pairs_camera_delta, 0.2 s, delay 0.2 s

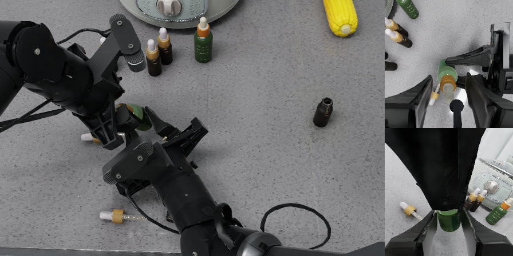R -73 -7 732, -44 -67 60, 76 -63 -14, 32. L -94 -25 685, 37 22 90, 41 83 -37, 44. Camera 690, -2 -51 -86

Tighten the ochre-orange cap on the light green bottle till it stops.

R: position x=+2 y=+0 z=+2 rotation rx=+0.0 ry=+0.2 rz=+0.3 grip=-10 | L: position x=+0 y=-1 z=+1 rotation rx=-21.7 ry=-11.1 rz=-51.5 grip=+1
